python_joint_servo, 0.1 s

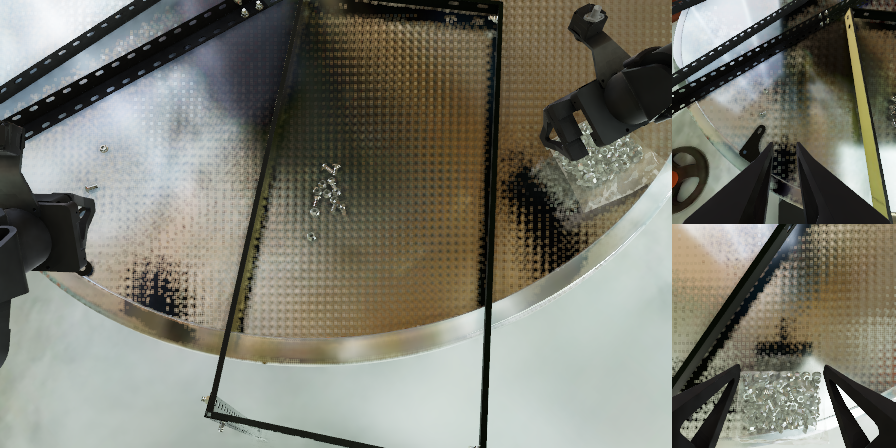R joints -63 28 63 -34 -59 28 57, 639 -292 41, 29 18 -94, 53 -85 0, 95. L joints 22 -37 -30 108 34 34 -67, 478 271 103, 67 -1 -75, 0 -100 1, 26. Camera 264 -45 607, 38 7 -92, 6 -100 -5
right.servo_j([-1.105, 0.482, 1.100, -0.595, -1.033, 0.489, 0.986])
right.gripper.move(0.095)
left.servo_j([0.378, -0.645, -0.517, 1.880, 0.585, 0.590, -1.170])
left.gripper.move(0.026)

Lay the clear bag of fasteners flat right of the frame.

right.servo_j([-1.105, 0.458, 1.110, -0.560, -1.021, 0.506, 0.964])
right.gripper.move(0.054)
left.gripper.move(0.028)
